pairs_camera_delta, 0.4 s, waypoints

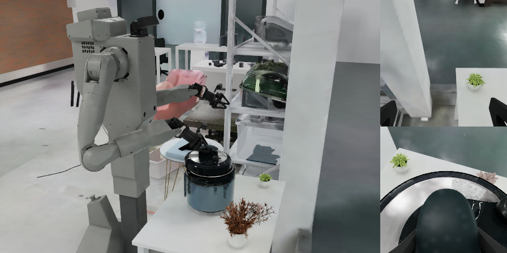R 90 115 1875, 80 56 19, 0 33 -94, 53. L 224 -132 2240, 87 47 -13, -32 35 -88, 89. Camera 1080, 0 -94 -34

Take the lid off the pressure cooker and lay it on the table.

R: position x=+6 y=-16 z=-7 rotation rx=+0.4 ry=+1.4 rz=-2.3 grip=-40 | L: position x=-1 y=+2 z=+1 rotation rx=+0.0 ry=-0.1 rz=+0.3
